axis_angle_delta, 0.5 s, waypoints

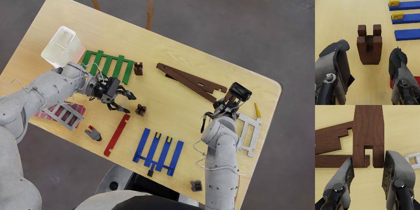R 507 -128 80, 72 -6 -69, -17 -98 -9, 36. L 353 219 73, 1 -97 -25, -100 0 -3, 46. Camera 204 42 920, 22 9 -97, 39 -92 0

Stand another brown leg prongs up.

right position: 2.4 7.4 2.5; rotation: 0.71 0.05 0.70 23.1; gripper: 0.0
left position: 0.0 0.0 0.0; rotation: 0.92 0.29 0.27 0.1; gripper: 4.7
